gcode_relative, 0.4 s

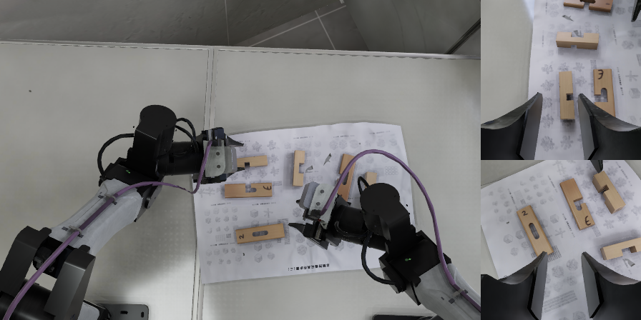R 211 -59 78, 23 85 -47, 96 -29 -6, 39. L 314 52 72, 14 -93 -35, -99 -10 -13, 40. Camera 146 42 1028, 17 1 -99, 4 -100 0

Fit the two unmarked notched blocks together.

T1 G91 G1 X10.9 Y-26.4 Z1.0 A-2.9 B3.7 C-15.8 S39.9
T2 G91 G1 X0.0 Y0.1 Z0.4 A0.0 B-0.1 C-0.1 S39.9
